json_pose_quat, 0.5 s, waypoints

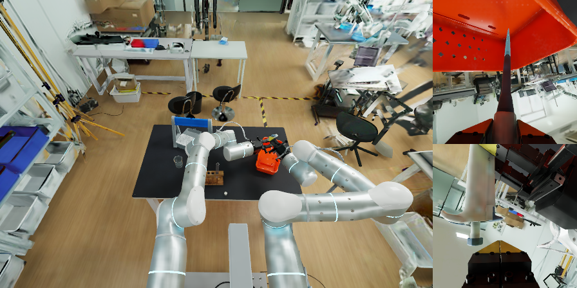R 777 -318 286, 91 39 -11, -40 84 -37, 0. L 837 -364 173, 41 -90 -16, 90 38 20, 22. Camera -80 48 1269, 63 -1 -77, 1 -100 2
{"right": {"position": [0.777, -0.318, 0.286], "rotation": [0.666, -0.286, 0.689, 0.007], "gripper": 0.000}, "left": {"position": [0.837, -0.364, 0.173], "rotation": [0.578, 0.475, 0.596, -0.293], "gripper": 0.022}}

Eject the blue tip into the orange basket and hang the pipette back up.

{"right": {"position": [0.790, -0.324, 0.249], "rotation": [0.665, -0.286, 0.690, 0.009]}, "left": {"position": [0.836, -0.364, 0.173], "rotation": [0.578, 0.475, 0.596, -0.292], "gripper": 0.000}}
